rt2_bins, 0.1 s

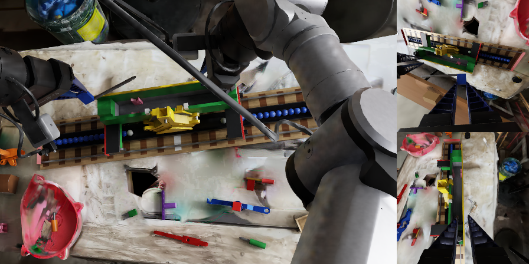R 456 -82 141, -7 57 -82, 99 12 0, 25. L 393 140 234, 15 -26 -95, -29 91 -29, 23. Camera 142 -205 855, 26 17 -95, 3 -99 -17

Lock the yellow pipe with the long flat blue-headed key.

0 129 126 128 127 127 128 196 127 134 120 141 115 123 255
